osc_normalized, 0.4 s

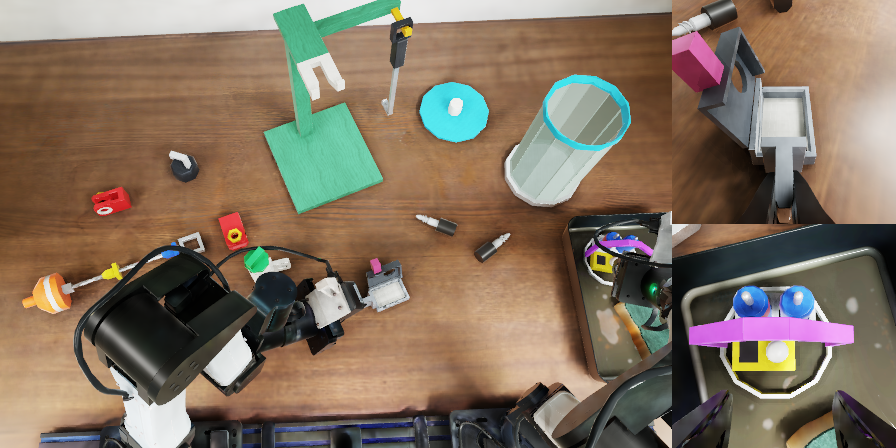R 219 -443 81, 49 -12 -86, -24 -97 0, 50. L 198 -25 27, 30 -83 -47, -94 -35 1, 9. Camera -1 5 890, 36 0 -93, -4 -100 -1

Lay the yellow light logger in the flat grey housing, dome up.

[0.076, 0.007, -0.121, 0.010, 0.008, 0.015, -0.07, 0.000, 0.000, 0.000, 0.000, 0.000, 0.000, 1.00]
